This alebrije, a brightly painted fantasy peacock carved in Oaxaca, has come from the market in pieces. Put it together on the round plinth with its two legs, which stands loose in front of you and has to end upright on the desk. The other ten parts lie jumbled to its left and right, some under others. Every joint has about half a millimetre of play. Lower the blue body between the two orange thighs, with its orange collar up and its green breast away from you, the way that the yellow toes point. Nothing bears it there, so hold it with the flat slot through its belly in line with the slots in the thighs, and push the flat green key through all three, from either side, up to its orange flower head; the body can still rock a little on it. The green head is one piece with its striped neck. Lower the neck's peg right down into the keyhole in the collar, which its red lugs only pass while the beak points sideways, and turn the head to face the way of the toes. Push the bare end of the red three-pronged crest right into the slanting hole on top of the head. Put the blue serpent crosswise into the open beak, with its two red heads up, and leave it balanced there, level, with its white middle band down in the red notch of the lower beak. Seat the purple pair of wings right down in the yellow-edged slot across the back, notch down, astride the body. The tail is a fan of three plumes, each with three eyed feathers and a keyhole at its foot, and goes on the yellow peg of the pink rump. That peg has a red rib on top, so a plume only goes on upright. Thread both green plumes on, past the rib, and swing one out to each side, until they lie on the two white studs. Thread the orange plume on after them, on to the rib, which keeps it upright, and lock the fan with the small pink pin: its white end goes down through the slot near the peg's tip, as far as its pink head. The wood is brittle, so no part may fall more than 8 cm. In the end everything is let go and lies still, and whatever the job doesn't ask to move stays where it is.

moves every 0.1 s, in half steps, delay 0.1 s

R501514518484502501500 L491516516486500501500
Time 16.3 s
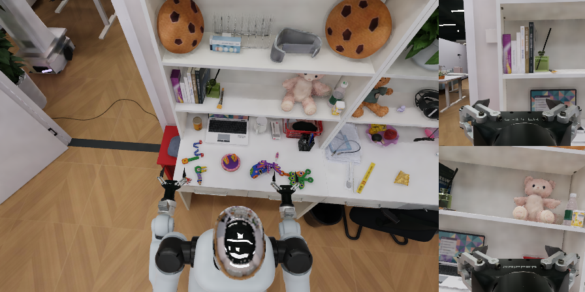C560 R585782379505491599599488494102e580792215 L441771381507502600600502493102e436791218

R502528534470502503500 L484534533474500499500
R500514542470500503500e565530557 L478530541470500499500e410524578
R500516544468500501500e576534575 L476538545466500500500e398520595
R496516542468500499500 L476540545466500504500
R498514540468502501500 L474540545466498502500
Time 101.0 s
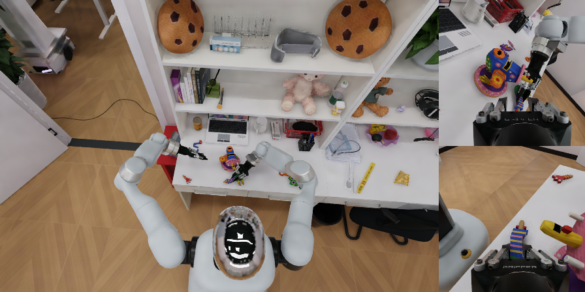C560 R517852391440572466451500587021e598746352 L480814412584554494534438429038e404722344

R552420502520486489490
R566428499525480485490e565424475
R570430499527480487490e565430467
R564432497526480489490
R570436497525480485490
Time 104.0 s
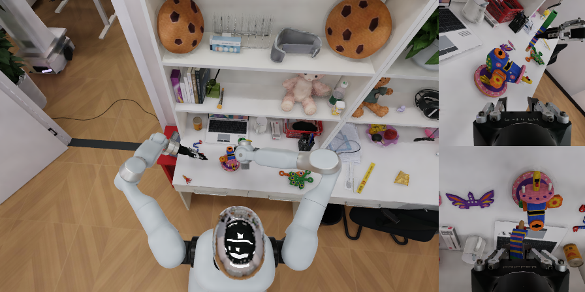C560 R528803425499580560400503495021e603706349 L480814412584553494534438429038e404722344

R454508534516486489490e455522524
R463512530514490491490e465528522
R469518523510494494490
R475514519510494494490
R483512517508496496490
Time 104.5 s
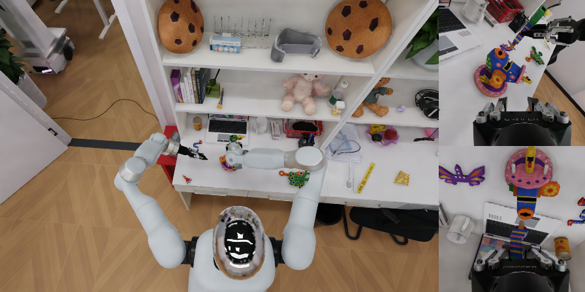C560 R517805433499572570402512486021e593710355 L480814412584553494534438429038e404722344

R488510511504496498490e492524506
R494512506e502528504
R502516502
R504516502
R504514504
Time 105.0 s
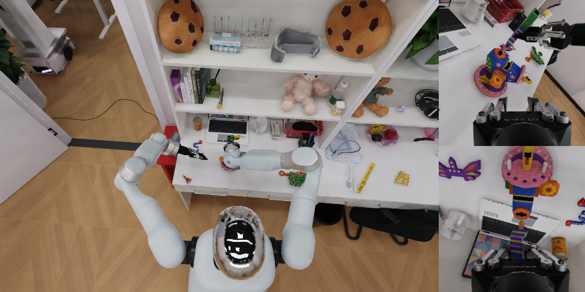C560 R514808434498570572402514484021e591715356 L480814412584553494534438429038e404722344

R502516502
R500514502e502526502
R500508502e504522502
R504502500
R504498502
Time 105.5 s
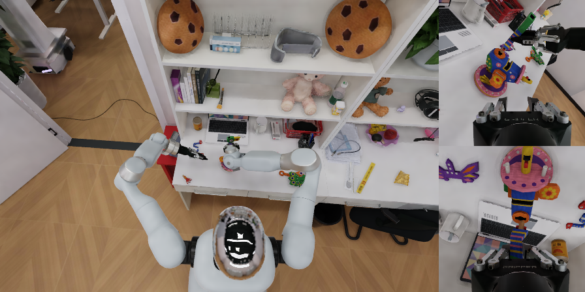C560 R514811434498570572402514484021e591718357 L480814412584553494534438429038e404722344

R504498502
hold
hold
hold
hold
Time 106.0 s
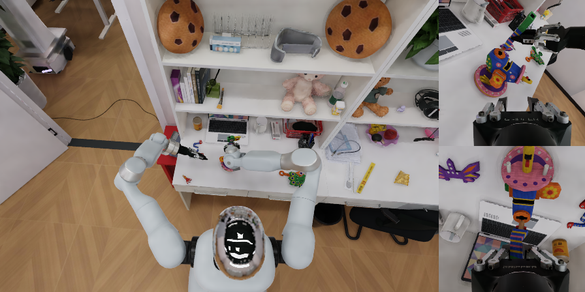C560 R515811435498570572402514484021e592718357 L480814412584553494534438429038e404722344

R500502498502500496490
R502502498
R496506496
R498506498
R498510498
R496512498e504526502
